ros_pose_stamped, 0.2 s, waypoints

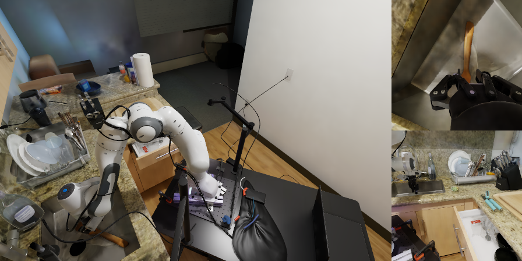R 396 419 115, 0 -1 -100, -5 100 0, 51. Camera -231 586 1134, 28 -69 -67, -93 -37 0
pose: {position: {x: 0.3959, y: 0.4193, z: 0.1155}, orientation: {x: 0.026, y: -1.000, z: 0.003, w: 0.002}}
gripper: {position: 0.0515}

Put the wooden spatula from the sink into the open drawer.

pose: {position: {x: 0.3995, y: 0.4261, z: 0.0689}, orientation: {x: 0.026, y: -1.000, z: -0.003, w: 0.002}}
gripper: {position: 0.0520}
